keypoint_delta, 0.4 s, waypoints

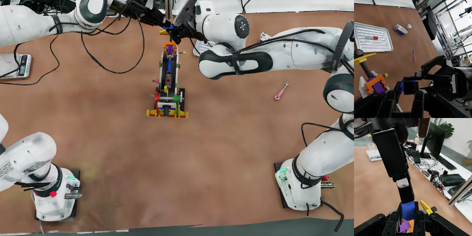R -20 828 791, -65 56 51, 50 -19 84, 24. L -43 811 797, 83 55 -4, 48 -75 -46, 29. Camera 1221, 0 90 43, 100 0 0

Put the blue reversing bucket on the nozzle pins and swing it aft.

R500500500494502490506498510 L503498498486521512513478486
